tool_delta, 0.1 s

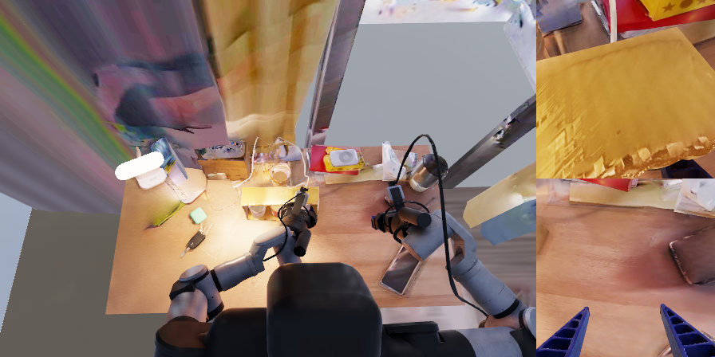R 351 1061 316, -10 87 49, 98 0 20, 66. L 110 1179 388, 29 64 71, 94 -7 -33, 51. Camera 1239, -1 92 39, 100 2 0

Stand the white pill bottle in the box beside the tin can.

R500500500500500500499 L497499494500500500506
